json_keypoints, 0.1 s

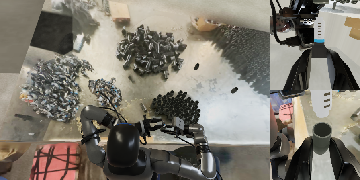R 158 -175 81, 12 91 -40, 97 -20 -15, 21. L 165 -150 168, 25 -96 -13, 95 27 -17, 21. Camera -46 -38 990, 42 2 -91, 2 -100 -1
{"right": {"points": [143.2, -283.5, 128.8, 138.2, -170.7, 83.6, 177.5, -178.6, 77.5]}, "left": {"points": [135.0, -34.6, 183.8, 184.8, -144.0, 164.8, 145.6, -155.3, 171.6]}}

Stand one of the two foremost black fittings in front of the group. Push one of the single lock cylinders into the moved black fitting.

{"right": {"points": [144.1, -283.4, 130.4, 144.6, -171.7, 84.2, 173.3, -177.5, 80.0]}, "left": {"points": [135.4, -39.2, 181.3, 177.7, -151.6, 166.8, 149.4, -158.8, 170.6]}}
